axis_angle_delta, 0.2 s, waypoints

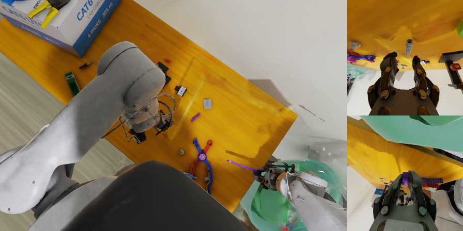R 401 -232 91, 6 31 -95, -94 -30 -16, 14. L 340 193 53, 31 -15 -94, 37 93 -3, 38. Camera 182 20 1039, 19 16 -97, 63 -78 0

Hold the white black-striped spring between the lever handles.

right position: 0.0 0.0 0.0; gripper: 0.0
left position: -0.1 0.6 -0.3; rotation: 0.21 -0.16 -0.96 2.6; gripper: 3.8
